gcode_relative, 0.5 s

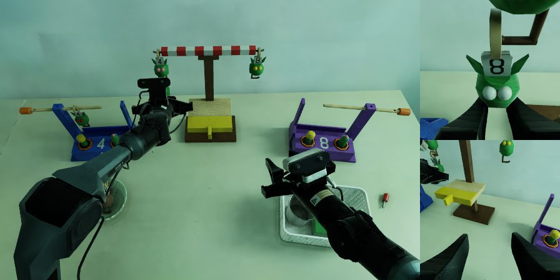R 331 -166 218, 87 33 -38, 35 -93 0, 53. L 570 129 161, 86 6 -51, 6 -100 -1, 23. Camera 16 -12 766, 56 1 -83, 0 -100 -2

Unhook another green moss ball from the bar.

T1 G91 G1 X0.0 Y0.0 Z0.0 A0.0 B0.0 C0.0 S54.4
T2 G91 G1 X0.3 Y11.2 Z1.3 A0.0 B0.0 C0.0 S14.6
